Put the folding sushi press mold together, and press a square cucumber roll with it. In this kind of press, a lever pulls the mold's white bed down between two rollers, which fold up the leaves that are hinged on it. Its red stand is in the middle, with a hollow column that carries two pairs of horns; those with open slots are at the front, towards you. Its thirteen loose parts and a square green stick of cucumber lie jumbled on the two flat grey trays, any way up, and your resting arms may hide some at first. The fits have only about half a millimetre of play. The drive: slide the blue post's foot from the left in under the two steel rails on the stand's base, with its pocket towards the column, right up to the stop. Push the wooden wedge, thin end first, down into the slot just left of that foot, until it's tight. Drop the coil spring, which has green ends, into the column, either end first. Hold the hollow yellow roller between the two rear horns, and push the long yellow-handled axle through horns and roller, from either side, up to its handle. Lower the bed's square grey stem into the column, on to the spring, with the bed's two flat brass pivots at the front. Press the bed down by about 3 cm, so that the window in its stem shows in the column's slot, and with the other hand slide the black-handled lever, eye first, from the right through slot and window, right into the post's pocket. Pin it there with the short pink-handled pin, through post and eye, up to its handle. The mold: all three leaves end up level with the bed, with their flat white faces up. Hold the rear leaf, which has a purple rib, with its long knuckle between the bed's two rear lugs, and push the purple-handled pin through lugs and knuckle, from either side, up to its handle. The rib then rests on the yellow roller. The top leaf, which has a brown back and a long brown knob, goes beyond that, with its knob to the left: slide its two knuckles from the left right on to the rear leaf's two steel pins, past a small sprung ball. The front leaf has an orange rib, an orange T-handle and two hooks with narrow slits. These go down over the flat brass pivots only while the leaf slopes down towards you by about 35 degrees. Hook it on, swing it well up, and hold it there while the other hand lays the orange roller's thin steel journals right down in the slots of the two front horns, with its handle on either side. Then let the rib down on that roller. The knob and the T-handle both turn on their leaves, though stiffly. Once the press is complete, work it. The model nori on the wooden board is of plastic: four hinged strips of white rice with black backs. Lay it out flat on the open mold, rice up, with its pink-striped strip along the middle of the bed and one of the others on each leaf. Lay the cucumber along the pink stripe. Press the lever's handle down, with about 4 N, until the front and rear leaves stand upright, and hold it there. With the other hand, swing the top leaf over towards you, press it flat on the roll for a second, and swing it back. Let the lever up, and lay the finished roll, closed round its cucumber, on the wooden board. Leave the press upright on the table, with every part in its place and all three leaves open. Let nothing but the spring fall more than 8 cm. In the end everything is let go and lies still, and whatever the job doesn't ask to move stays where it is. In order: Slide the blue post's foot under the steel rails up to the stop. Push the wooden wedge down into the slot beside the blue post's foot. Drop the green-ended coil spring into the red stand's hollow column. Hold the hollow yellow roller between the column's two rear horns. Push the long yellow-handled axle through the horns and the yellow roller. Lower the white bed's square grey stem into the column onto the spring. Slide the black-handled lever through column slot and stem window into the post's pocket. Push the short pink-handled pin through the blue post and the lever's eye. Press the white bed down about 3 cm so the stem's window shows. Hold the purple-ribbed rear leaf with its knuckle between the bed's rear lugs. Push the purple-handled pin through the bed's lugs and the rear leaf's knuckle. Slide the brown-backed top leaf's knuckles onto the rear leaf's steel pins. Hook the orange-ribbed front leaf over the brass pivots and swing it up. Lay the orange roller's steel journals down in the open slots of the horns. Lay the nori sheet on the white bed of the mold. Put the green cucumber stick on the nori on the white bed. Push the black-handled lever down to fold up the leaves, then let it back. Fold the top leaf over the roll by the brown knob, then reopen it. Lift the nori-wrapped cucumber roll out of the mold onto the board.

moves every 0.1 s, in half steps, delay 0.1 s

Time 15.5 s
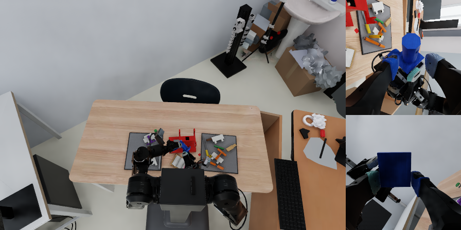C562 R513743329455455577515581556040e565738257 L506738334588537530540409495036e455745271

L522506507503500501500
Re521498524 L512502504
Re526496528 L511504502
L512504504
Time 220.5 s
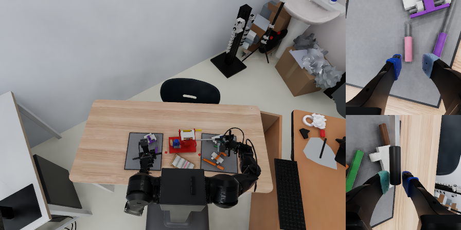C562 R569792363454563563498429570014e581726293 L459795343490586550598500520028e455744264

R495502496 L495516493
R498502497 L498512494
L499508496
L502504499
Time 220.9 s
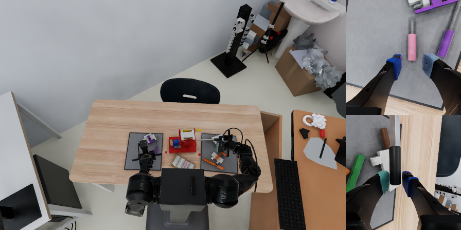C562 R568792363454563563498429570014e581726293 L457797342489586549598501522028e455744263

L502504499
L502504499
L502504499
hold
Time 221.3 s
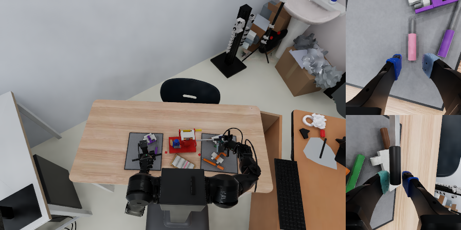C562 R568792363454563563498429570014e581726293 L457797342489586549598500522028e456744263

hold
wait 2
L501514512
L501528523
L501530526
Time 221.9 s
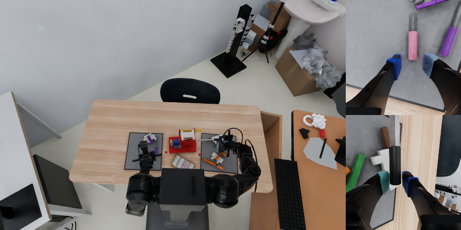C562 R568792363454563563498429570014e582726293 L457800342489587548598500522028e456744264

L500522524
L499518516
L500512514
L501504512500500500472
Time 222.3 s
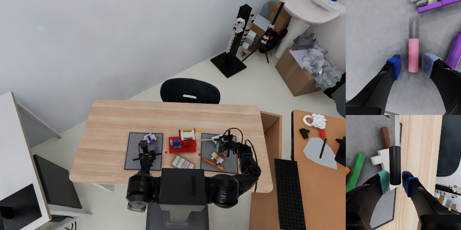C562 R568792363454563563498429570014e582726293 L457805345489587548597500522028e457745268

L503500508502500499472
L499484506500500500485
L496470501501500502488
L495446506504500502488
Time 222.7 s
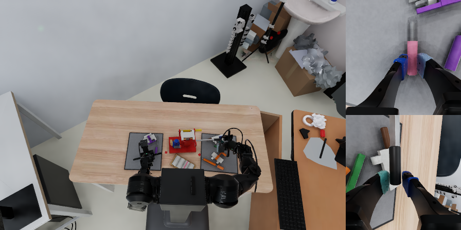C562 R568792363454563563498429570014e582726293 L457804346490587548597499522012e457745269

L495434503501500502488e476492493
L496454505
L500480507
L504498499
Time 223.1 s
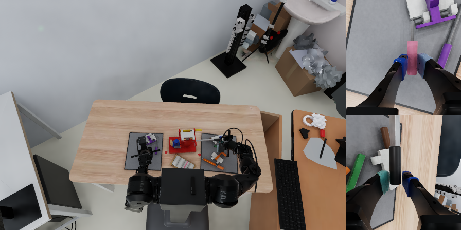C562 R568792363454563563498429570014e582726293 L456795347488586549597500523012e454745268

hold
hold
L529466507499516498490
L558434514498530497490
L571422522501536494490
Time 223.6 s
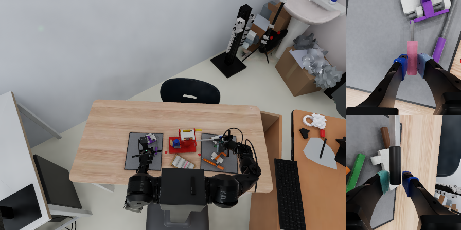C562 R568792363454563563498429570014e582726293 L460792345493588546599499517012e453744269

L571426526503536493490
L571436522500536493490
L571440522500536493490
L571444522500536493490
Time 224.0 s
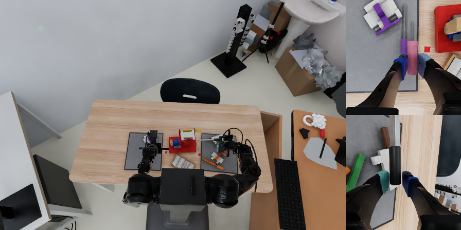C562 R568792363454563563498429570014e582726293 L474780348509589544599494491012e452744275

L573444522500536493490
L572448521498534494490
L568454519498534494490
L543472514499522496490e493488546
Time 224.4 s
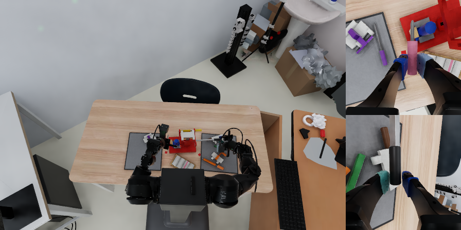C562 R568792363454563563498429570014e582726293 L489770352524590537594489467012e454744286

L542474512499520496490e491482547
L551468514498526497490
L542470515501522497490
L543472514499522496490
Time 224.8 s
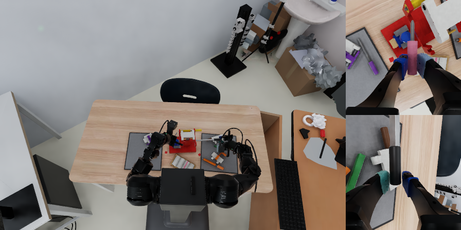C562 R568792363454563563498429570014e582726293 L499764353533589531586484452012e454741296

L554472512495528496490e503470558
L545474513499522496490e492468552
L537478516502520499490
L542482515498524497490
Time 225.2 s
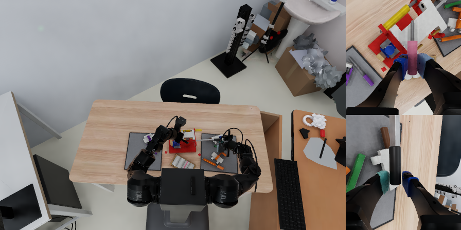C562 R568792363454563563498429570014e582726293 L508760355541588523576480438012e456737305

L544478511499522496490
L533488513499516498490e502470538
L533494509499516498490e496466537
L525496515500514500490
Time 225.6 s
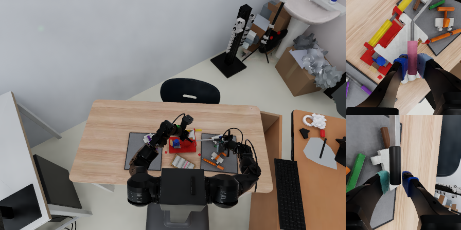C562 R568792363454563563498429570014e582726293 L517757356547587514565476428012e459733311

L520498511500510500490
L516496506501506497490
L508500504e486480515
L502508506e479478515
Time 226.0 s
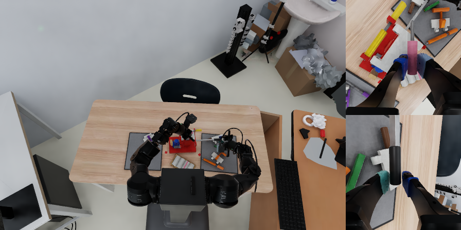C562 R568792363454563563498429570014e582726293 L521757357549587510560475424012e460731314

L494512509
L496514505
L498512504501502502490
L498510504
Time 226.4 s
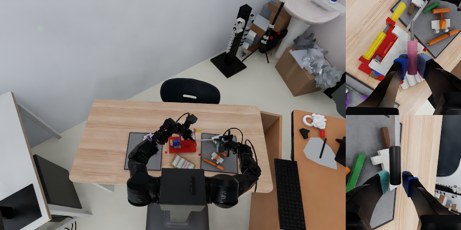C562 R568792363454563563498429570014e582726293 L521760357549587510560475424012e457729315

L499504503
Le493490507
Le493490507
L495498506
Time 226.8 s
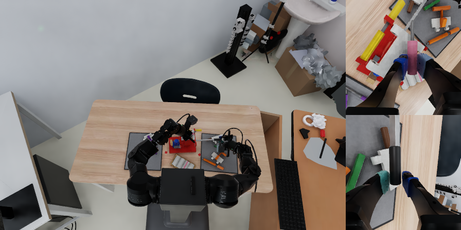C562 R568792363454563563498429570014e582726293 L522761356548587509559475424012e457728315

L498494508
L499496506
L498498504
hold
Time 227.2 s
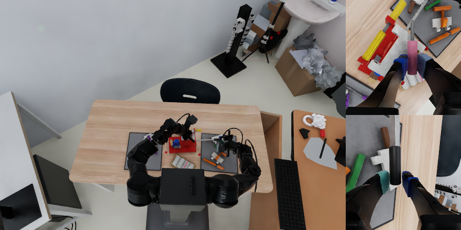C562 R568792363454563563498429570014e582726293 L521761357548587510560475424012e457728316

hold
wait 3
R494500499 L497512502500498500490
R491500497 L493524507
R491500497 L494534502
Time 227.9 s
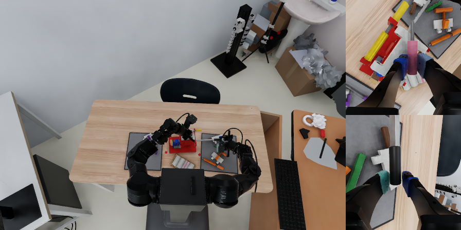C562 R568792363455563563498429570014e582726293 L521761358549587511560476424012e456728316

R493498500 L497538495
L499530488
R498498501 L497528488495500503490
L497530488495500503490
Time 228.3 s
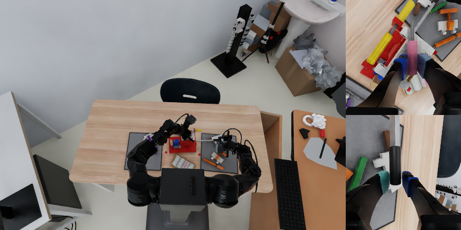C562 R567792362454563562497429570014e582726292 L521765360549586513561477424012e456729315

L495532489493500505490
L495532489493500505490
L494530487496500505490
L494530487496500505490
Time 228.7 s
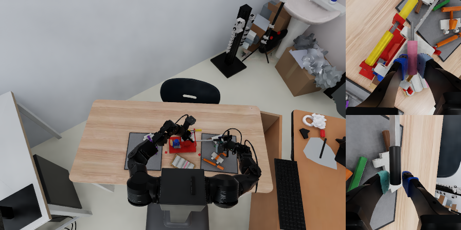C562 R567792362454563562498429570014e582726292 L520768360549586512561476424012e457729315

L495530486495502503490
L495524486493500505490
L495520486493500505490
L493518486493500505490
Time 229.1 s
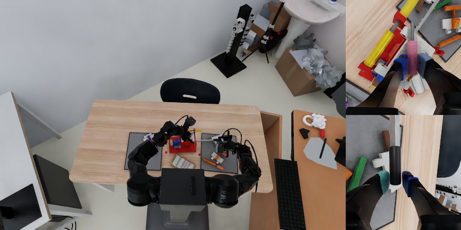C562 R567792363454563563498429570014e582726292 L520770360549586512561477424012e457730314

L494518487495500503490
L495516486495502503490
L495516486495502503490
L495514489
L496512491
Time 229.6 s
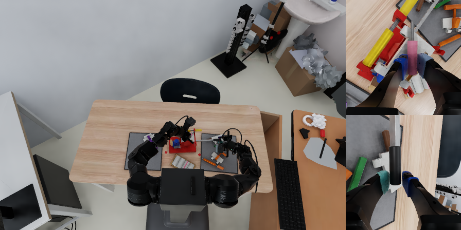C562 R567792363454563563498429570014e582726292 L520771359548587512561476424012e457730314

L497508492
L498504497
L498502497
hold
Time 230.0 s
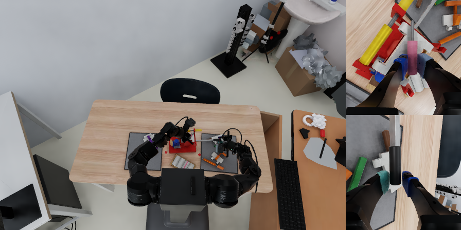C562 R567792363454563563498429570014e582726292 L520772358548587510561476424012e457730314

hold
R493500500
R488498501
R486498500
R486498500
R487500499
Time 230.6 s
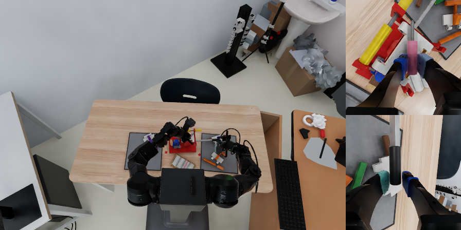C562 R565792363454563563498429570014e582726292 L520772358548587510561476424012e457730314

R487498499
R488498501
R493498500
hold
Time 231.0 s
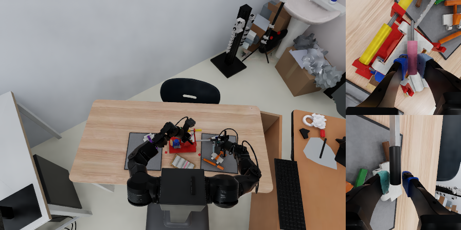C562 R562792362454563562498429570014e582726291 L520772358548587510561476424012e457730314

hold
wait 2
R496500501
R488500501
R479500497
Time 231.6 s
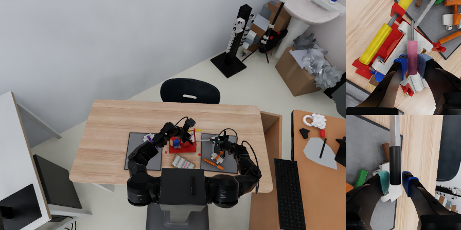C562 R562792362454563563498429570014e582726291 L520772358548587510561476424012e457730314

R473498499
R468498500
R468498500501498502490
R468500500
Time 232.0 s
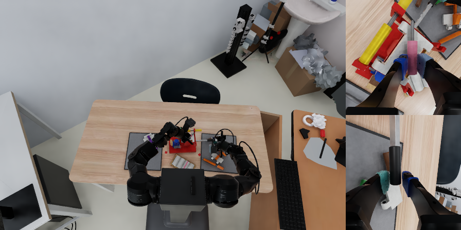C562 R558792362455563563498429570014e582726290 L520772358548587510561476424012e457730314

R471500500
R473500499
R477500499
R479500497
